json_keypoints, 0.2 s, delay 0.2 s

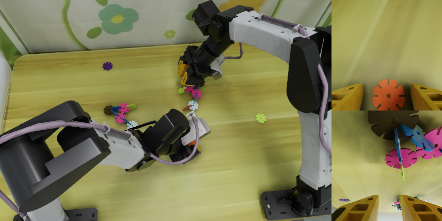R 379 -44 61, -11 51 -86, -98 -18 2, 22. L 197 -48 13, 28 -66 -70, -92 -39 0, 48. Camera -54 79 736, 43 -8 -90, -9 -99 4
{"right": {"points": [392.1, -105.0, 163.5, 399.8, -40.4, 60.6, 358.8, -47.9, 61.3]}, "left": {"points": [163.6, 30.6, 96.8, 165.5, -61.5, 12.6, 228.3, -34.9, 12.6]}}

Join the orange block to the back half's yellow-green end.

{"right": {"points": [392.3, -105.1, 163.5, 399.2, -40.5, 60.5, 359.3, -47.9, 61.3]}, "left": {"points": [163.6, 31.7, 94.1, 176.9, -55.1, 9.6, 215.9, -39.0, 9.8]}}
